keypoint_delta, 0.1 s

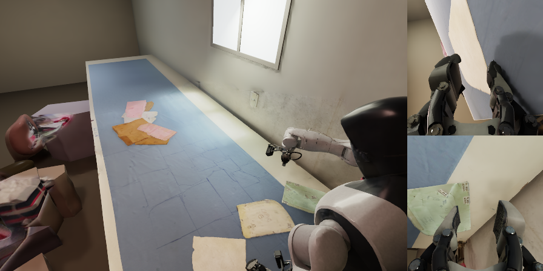R 529 910 1059, 11 96 24, 41 -26 88, 51. L 218 1050 476, -61 45 65, 31 89 -33, 34. Camera 1077, 0 55 83, 100 0 0

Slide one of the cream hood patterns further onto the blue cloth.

R500500500502499504498501496 L500504501499496502501504498
